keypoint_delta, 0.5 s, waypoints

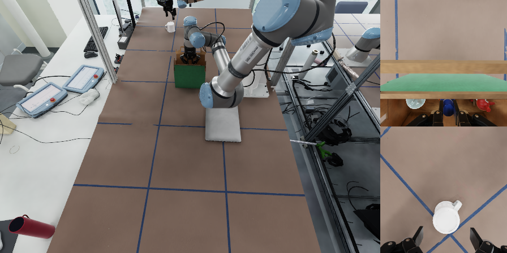R -188 898 1865, 0 100 -1, -70 1 72, 88. L -4 870 1126, 0 100 0, 100 0 -6, 22. Camera 1013, 0 82 58, 100 1 0

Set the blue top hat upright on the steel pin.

R500500500 L500507499479500501523500498
